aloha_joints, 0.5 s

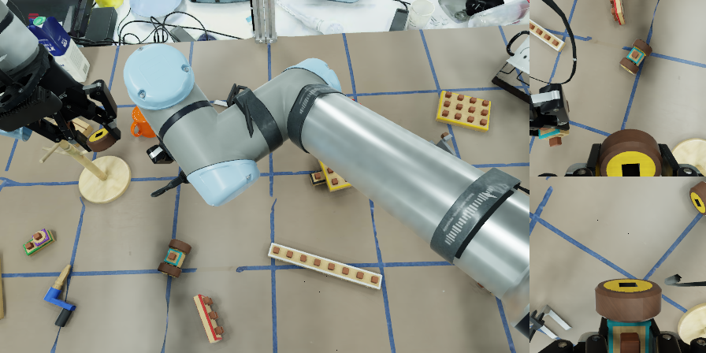R joints 126 -65 83 -125 -91 -179, 512 158 212, 22 15 -96, -57 82 0, 32. L joints -79 -93 -90 -99 79 -183, 489 283 307, -16 -23 -96, -28 94 -18, 52. Camera 177 -20 802, 42 4 -91, -2 -100 -5
[-1.370, -1.631, -1.563, -1.720, 1.379, -3.186, 0.59, 2.197, -1.130, 1.448, -2.183, -1.590, -3.131, 0.36]

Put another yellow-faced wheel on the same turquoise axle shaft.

[-1.386, -1.770, -1.354, -1.924, 1.321, -3.334, 0.13, 2.197, -1.130, 1.448, -2.183, -1.590, -3.131, 0.01]
